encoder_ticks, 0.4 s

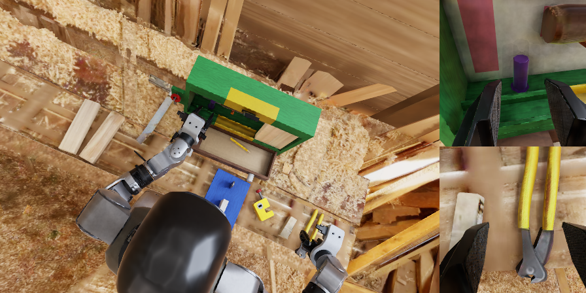R joints 9 -59 -21 6 34 56 34, 191 -384 55, 44 2 -90, 0 -100 -2, 61. L joints -14 15 -21 0 -17 8 22, 369 94 103, 98 -6 -17, -6 -100 0, 35. Camera 71 32 857, 28 -3 -96, 46 -87 16
2153,1375,1811,2118,2437,2681,2432,61,1884,2219,1804,2048,1851,2139,2293,35

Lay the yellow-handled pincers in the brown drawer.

2141,1366,1814,2152,2430,2687,2430,62,1884,2219,1804,2048,1851,2139,2293,34
